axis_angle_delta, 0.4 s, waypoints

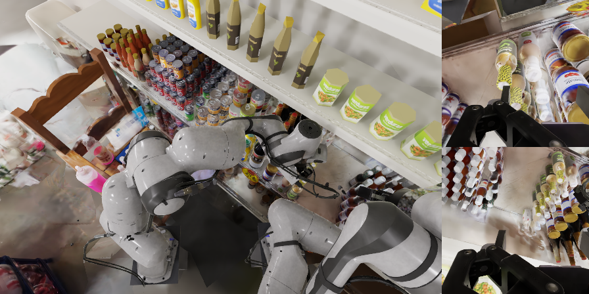R 39 -431 664, 42 -22 -88, 37 93 -5, 89. L 252 -321 365, 4 -15 -99, 86 51 -4, 81. Camera -127 13 1275, 48 -3 -88, -4 -100 1

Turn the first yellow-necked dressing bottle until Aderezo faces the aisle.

right position: 0.0 0.0 0.0; rotation: 0.27 0.94 0.19 0.1
left position: 0.7 7.3 2.3; rotation: 0.26 0.03 0.97 17.8; gripper: 8.9
